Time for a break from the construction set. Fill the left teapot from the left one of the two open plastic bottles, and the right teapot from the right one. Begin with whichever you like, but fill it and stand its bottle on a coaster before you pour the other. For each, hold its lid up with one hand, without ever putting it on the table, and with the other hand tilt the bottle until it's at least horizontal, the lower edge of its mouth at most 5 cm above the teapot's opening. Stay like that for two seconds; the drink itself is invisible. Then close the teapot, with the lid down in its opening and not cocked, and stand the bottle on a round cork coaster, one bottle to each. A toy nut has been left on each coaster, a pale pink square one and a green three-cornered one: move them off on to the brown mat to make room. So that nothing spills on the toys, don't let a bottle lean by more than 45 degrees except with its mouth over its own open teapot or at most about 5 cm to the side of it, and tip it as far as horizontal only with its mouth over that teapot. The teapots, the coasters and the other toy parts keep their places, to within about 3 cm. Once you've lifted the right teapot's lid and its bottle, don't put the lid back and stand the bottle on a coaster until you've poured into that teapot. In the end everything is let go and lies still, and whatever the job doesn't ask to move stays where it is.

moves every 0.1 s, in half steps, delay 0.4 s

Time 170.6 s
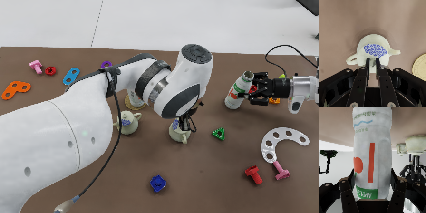C560 R576665365408531523476500403065e615572257 L522671330500600500497500600013e437573250

R492458497 L501470501
R458430484501498499490 L496448501
R425402471504496496490 L490428498
R388402454513492488490 L448424488
R363416435519488480490 L406426477
R352446424525488471490 L378444473
R352470418531484466490 L363464465
R369488422536484465490 L373482461
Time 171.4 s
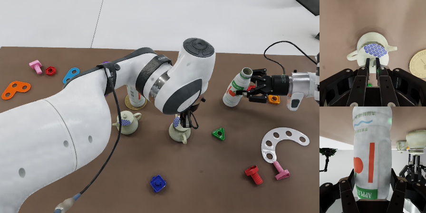C560 R572659366407530521478502402065e614570255 L522666330500600500497500600013e437573249

R387496427537482464490 L393494462
R417498438536482468490 L419500468501506499490
R440498446534484469490 L438502473503506497490
R467496457530486473490 L451500479503506497490
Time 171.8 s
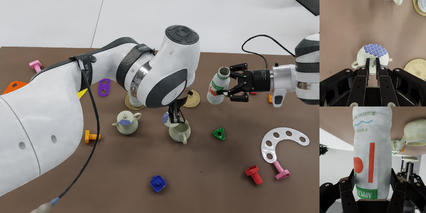C560 R549651359410539518487515402065e605562246 L510658330499600500495500600013e430566244

R482496462525486474490 L458498484503506497490
R494494467521488478490 L467496487503506497490
R499492472518490481490 L473496492503506497490
R503492473515492484490 L479496492504506496490
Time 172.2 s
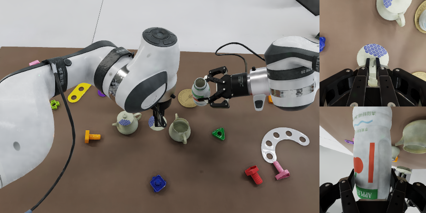C560 R534652353414548518498532405065e599559240 L499658326498600499495501600013e424561240

R503490473513492485490 L480496493504506496490
R504490475510494488490 L480496493503506497490
R505490476509496489490 L480494493503506497490
R507490475506496489490 L482494492
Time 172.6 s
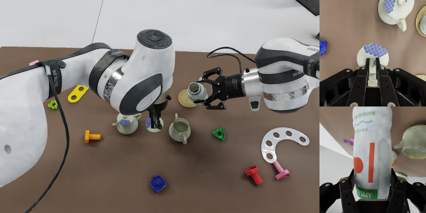C560 R531653352417553518505539408065e597558239 L497658325498600498495501600013e422560238

R507490475505496490490 L485496492
R507488478505498493490 L490500492
R505488485 L497502497
R505494490 L503504500
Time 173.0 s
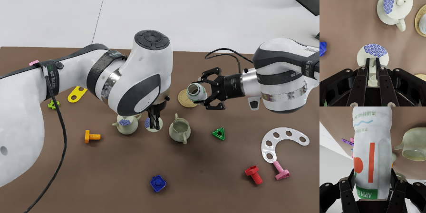C560 R530653352418554518508542409065e597558238 L496658325499600500496500600013e421560237

R503500497 L506504503
R503504503 L506504503
R501506507 L507504505
R498504507 L507504505
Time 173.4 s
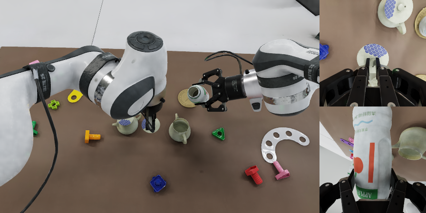C560 R531652349420557518510543410065e597556235 L494657324500600500497500600013e419558235

R497504506 L507504505
R495504507 L506504503
R495504507 L506504503
R497504506 L504502504
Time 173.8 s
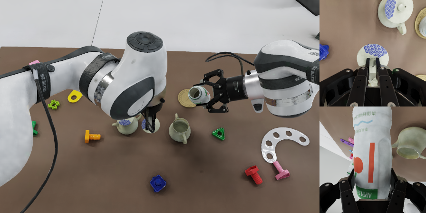C560 R532651348420557519510544411065e597556233 L494657324500600500497500600013e419558235

R498502507 L504502504
R498498507 L504500504
R497496508 L504500504
R498496507 L504498504
R498496504 L506498503
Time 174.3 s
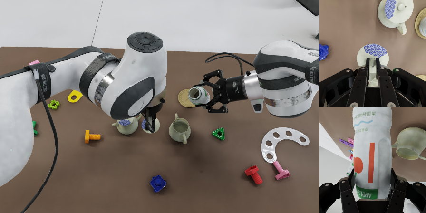C560 R532652348420557518510543410065e597556233 L494658324500600500497500600013e419559236

L506498503
L503500500
hold
hold
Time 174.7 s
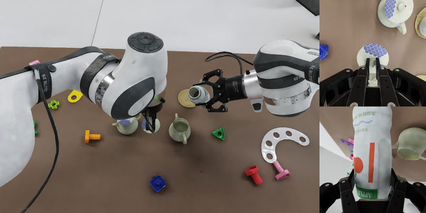C560 R531652349420557519510543410065e597556234 L494658324500600500497500600013e420559236

hold
hold
hold
R499504499507496493490
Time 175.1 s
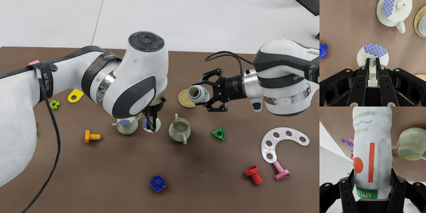C560 R531652349420557519510543410065e596556234 L495658325500600500497500600013e420559236

R497508500513492488490
R496516501525484474490
R494524505536480465490
R492526510545476457490
R490526509549474453490
R490526509552472453490
R491528508553472452490
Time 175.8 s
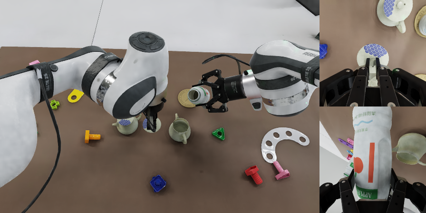C560 R531654349423561518519549415065e596556234 L495658325500600500498500600013e420559236

R494532505552470450490
R496534504552470450490
R496530504550472451490
R496526504549474453490
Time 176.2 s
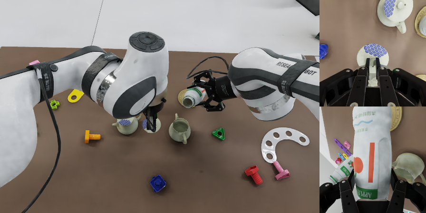C560 R529657351435572525542561433065e593556234 L495658325500600500498500600013e420559236

R497520500542478460490
R497516500536482465490
R500510497530486473490
R504508499525488477490
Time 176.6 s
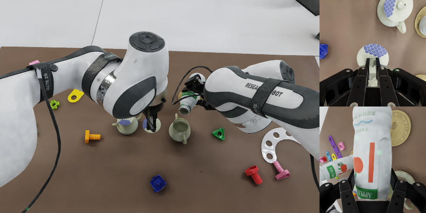C560 R527661353449578535567562459065e590557234 L495658325500600500498500600013e420559236

R506504497519492483490
R506502497516494485490
R506500497513496488490
R507500496513498491490
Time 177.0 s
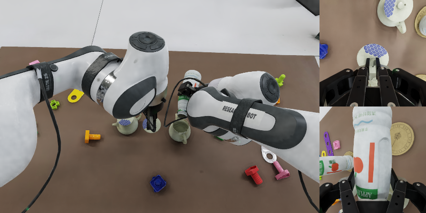C560 R525663354457579543579556475065e588557235 L495658325500600500498500600013e420559236

R510500496510500493490
R510500496509500495490
R510500496506502495490
R509498495504502496490
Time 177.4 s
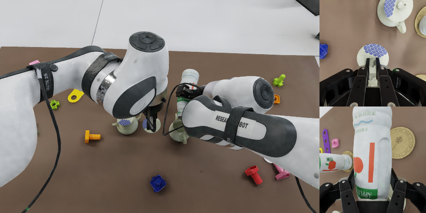C560 R524664354460579547584552484065e587558235 L495658325500600500498500600013e420559236

R509498495506504497490
R507498493
R506498495
R502496493
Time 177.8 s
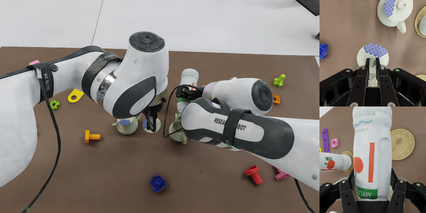C560 R524664354461579548585550487065e587558235 L495658325500600500498500600013e420559236

R499494496
R499494496
R500494497
R501494499
